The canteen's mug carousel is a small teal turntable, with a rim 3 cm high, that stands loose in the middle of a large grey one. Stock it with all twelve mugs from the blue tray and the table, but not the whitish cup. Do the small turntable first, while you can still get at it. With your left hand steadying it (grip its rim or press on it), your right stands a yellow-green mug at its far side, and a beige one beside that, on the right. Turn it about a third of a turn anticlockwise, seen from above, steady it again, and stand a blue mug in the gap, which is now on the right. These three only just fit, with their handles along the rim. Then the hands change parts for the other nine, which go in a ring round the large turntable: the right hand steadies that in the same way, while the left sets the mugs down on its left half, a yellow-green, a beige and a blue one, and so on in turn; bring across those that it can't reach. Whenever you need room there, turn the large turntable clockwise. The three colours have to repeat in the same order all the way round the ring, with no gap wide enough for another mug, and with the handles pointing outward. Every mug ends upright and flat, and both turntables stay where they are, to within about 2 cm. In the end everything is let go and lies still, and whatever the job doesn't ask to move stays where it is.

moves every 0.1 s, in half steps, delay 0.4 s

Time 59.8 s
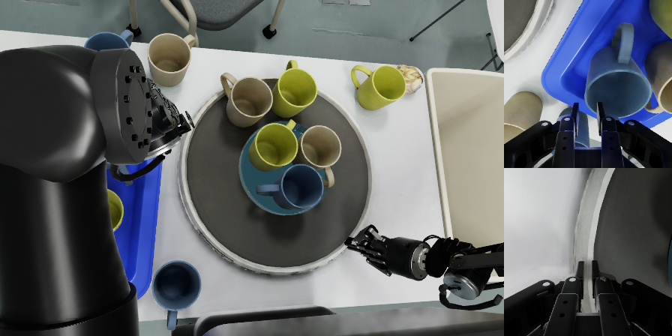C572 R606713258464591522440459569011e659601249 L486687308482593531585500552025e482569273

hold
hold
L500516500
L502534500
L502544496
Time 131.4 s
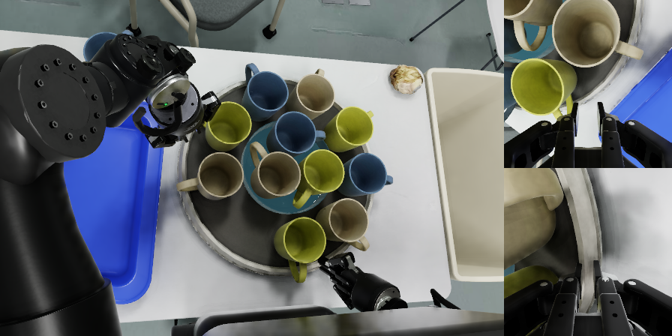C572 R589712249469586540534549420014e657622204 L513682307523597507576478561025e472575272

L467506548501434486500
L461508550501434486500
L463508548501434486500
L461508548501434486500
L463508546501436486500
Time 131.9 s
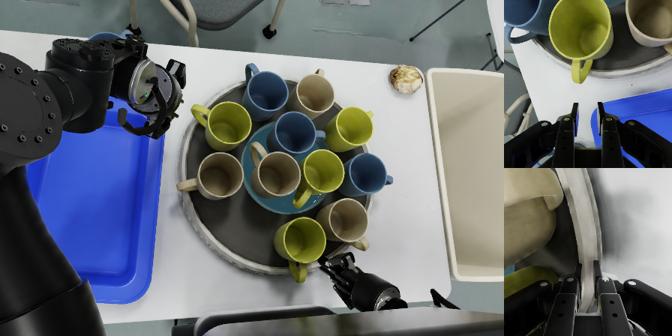C572 R589712249469586540534549420014e657622204 L506683320526594523524470592025e465578270

L461510546501434486500
L463510544501434486500
L464512540501436486500
L468512540501436484500
L470512536501436484500
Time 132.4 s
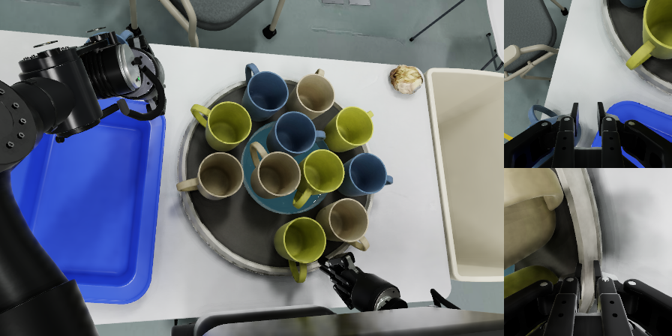C572 R589712249469586540534549420014e657622204 L497683334519590539463470588025e460585269

L472512534503436484500
L476512529503438484500
L478514527501438484500
L483512523501436484500
L487512519501436484500
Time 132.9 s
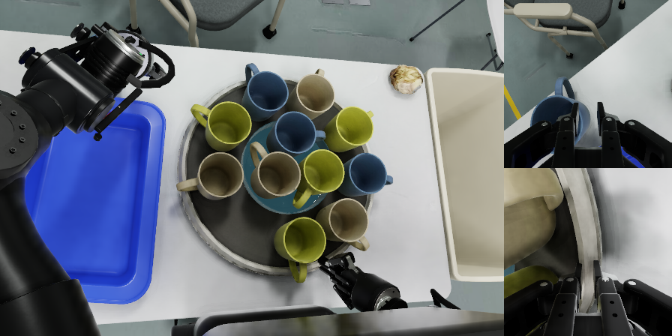C572 R589712249469586540534549420014e657622204 L488684346505587549416477549025e461594269

L495512512503444486500
L499508510503452488500
L504508502501464490500
L502506500500474494500
L504506498500488496500
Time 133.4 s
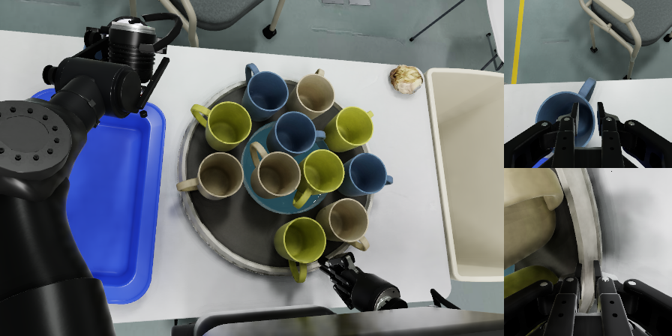C572 R589712249469586540534549420014e657622204 L481686353487586549401492488025e469603270

L504504498
hold
hold
hold
hold
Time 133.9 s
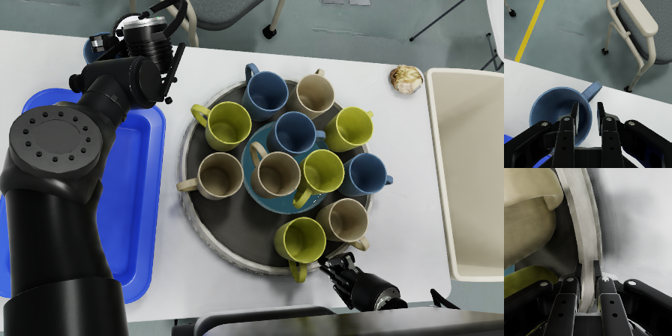C572 R589712249469586540535549420014e657622204 L481687354482586547405497469025e475606271

L500516500
L500534498
L500544496
L504544496
L504534498
L506528496
L504514498500500502475
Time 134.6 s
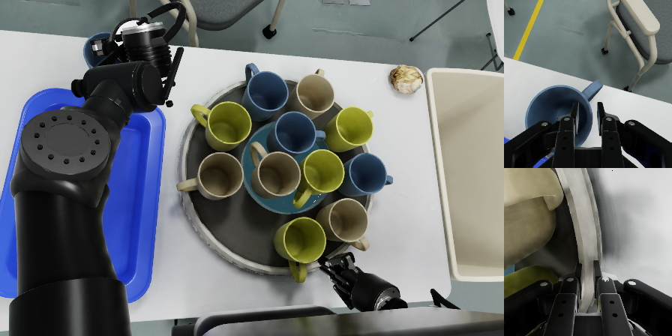C572 R589712249469586540535549420014e657622204 L480691354482586547405498468025e477608270

L504506498498500502475
L504500500500502500486
L504496500500502500493e490496501
L498496500500500500493
L496498502500500500493
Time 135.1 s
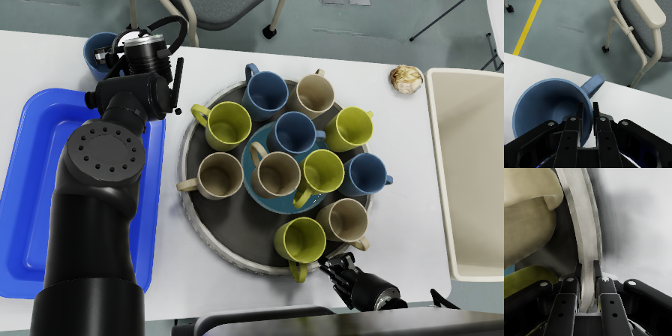C572 R589712249469586540535549420014e657622204 L481697353482587547405497468011e484613269

hold
hold
hold
hold
hold
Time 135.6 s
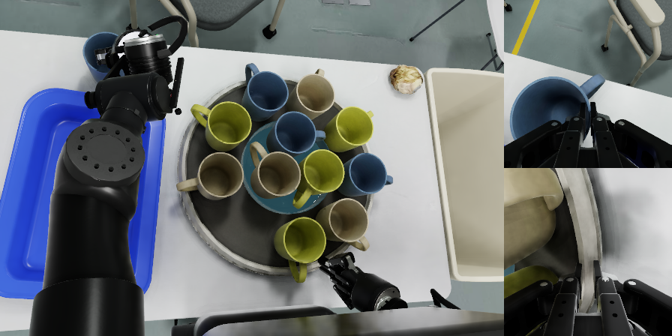C572 R589712249469586540535549420014e657622204 L481697353483587547405498469008e483612269

L500474500
L500452500
L494426506502502500493
L490416505502506500493
L500430496500530500493
L505450484498550500493
L510458467496558500493
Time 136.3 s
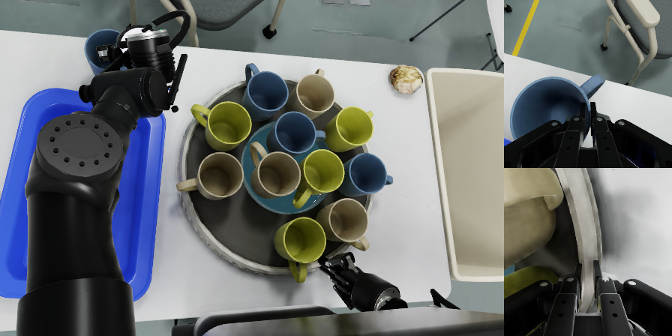C572 R589712249469586540535549420014e657622204 L482692352483587546405497470008e477609270

L517454457496560500493
L527454444498562500493
L532452434498562500493e451428475
L541454422498562500493e461424476
L548444429502562498493
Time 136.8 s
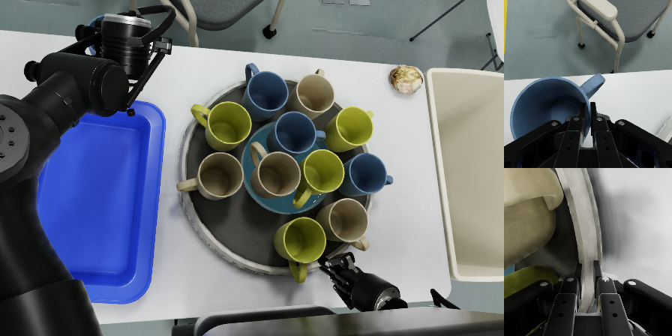C572 R589712249469586540535549420014e657622204 L487678347502588547400497509008e460596267

L555448421500562496493
L553456411498562498493
L556458407500562498493
L558460407502562496493e497450486
L558464405500562496493e504452492
